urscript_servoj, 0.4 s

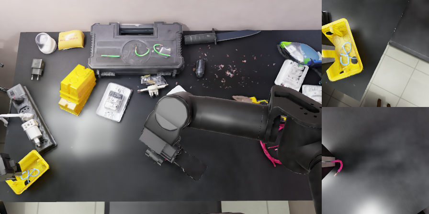R joints -55 -15 90 -87 64 -65 61, 255 4 14, 0 0 -100, -80 60 0, 2. L joints 90 77 58 -121 -45 -35 -51, 193 408 99, 0 0 -100, -42 91 0, 12. Camera 150 6 862, 28 0 -96, -1 -100 0
servoj([-0.9615, -0.2655, 1.5711, -1.5213, 1.1159, -1.1259, 1.0665]) # right
rq_move(250) # right
servoj([1.5735, 1.3383, 1.0076, -2.1079, -0.7911, -0.6132, -0.8918]) # left
rq_move(225) # left

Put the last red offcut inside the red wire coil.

servoj([-1.0145, -0.3095, 1.5509, -1.6266, 0.9108, -1.1242, 1.2356]) # right
rq_move(255) # right
